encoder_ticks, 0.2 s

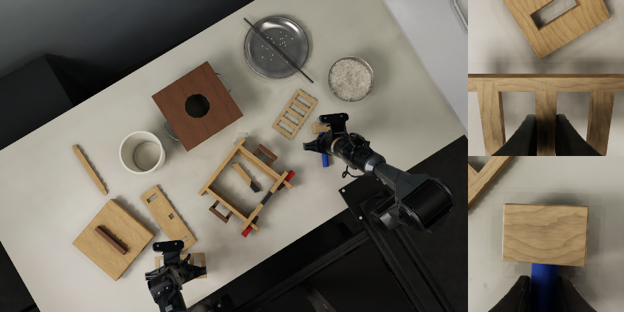R joints 8 91 -27 -3 13 36, 258 -274 19, 31 -1 -95, -41 -90 -12, 16. L joints 3 72 -28 -4 52 24, 156 276 59, -1 -4 -100, -43 -90 4, 11. Camera 247 52 1331, 8 -5 -100, -52 -86 0
2139,3088,1741,2010,2201,2453,16,2085,2869,1725,2001,2637,2321,11

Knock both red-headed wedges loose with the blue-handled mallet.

2140,3083,1735,2024,2224,2440,7,2180,2894,1762,2019,2578,2475,0
